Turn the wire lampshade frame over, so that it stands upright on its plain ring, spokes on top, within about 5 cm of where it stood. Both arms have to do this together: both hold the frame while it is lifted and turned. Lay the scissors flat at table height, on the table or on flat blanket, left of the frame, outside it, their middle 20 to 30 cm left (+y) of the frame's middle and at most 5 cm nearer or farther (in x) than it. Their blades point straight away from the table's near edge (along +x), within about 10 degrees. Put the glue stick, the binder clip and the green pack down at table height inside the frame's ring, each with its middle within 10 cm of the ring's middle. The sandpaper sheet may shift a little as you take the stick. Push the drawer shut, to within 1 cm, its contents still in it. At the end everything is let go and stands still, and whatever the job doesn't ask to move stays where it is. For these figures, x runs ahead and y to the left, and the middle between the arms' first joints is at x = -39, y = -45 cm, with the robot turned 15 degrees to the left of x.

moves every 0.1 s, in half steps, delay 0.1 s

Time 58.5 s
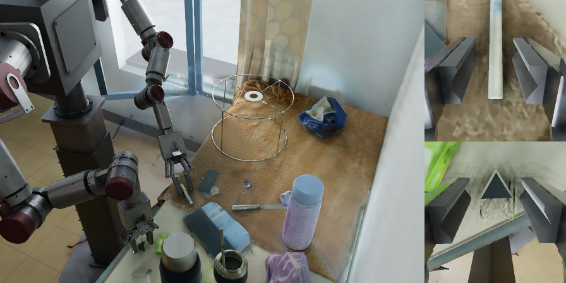C540 R447756429501600500418501443041e389690415 L477755484529572437409499458031e452672602

hold
hold
hold
hold
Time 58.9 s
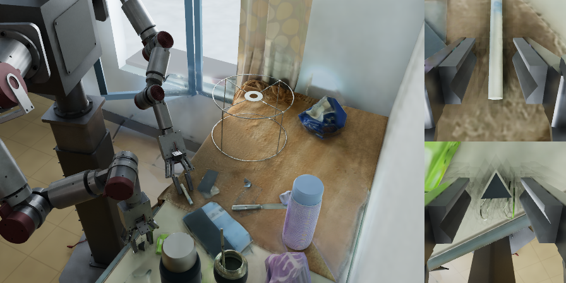C540 R447756429501600500418501443041e389690415 L477755484529572437409499458031e453672602

R500500500500500502460 L500498500500500500470
R500500500500500502460 L498496500500502500470
R502500500500500500473 L498496500500502500483
R502500500500500498491 L500498500500500500492
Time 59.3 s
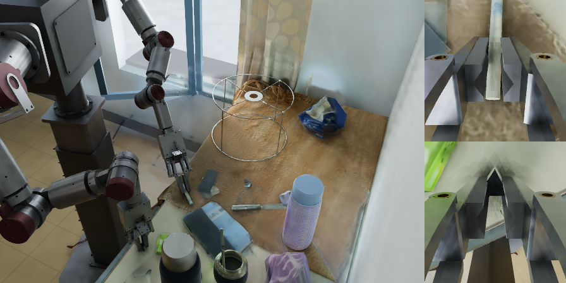C540 R446756429500600500418500443011e389690415 L477754484528572437409499458010e453672602

R498500500500500500490 L500500500500500500492
R498500500500500502490 L500500500500500500492
R500500500500500500489
hold
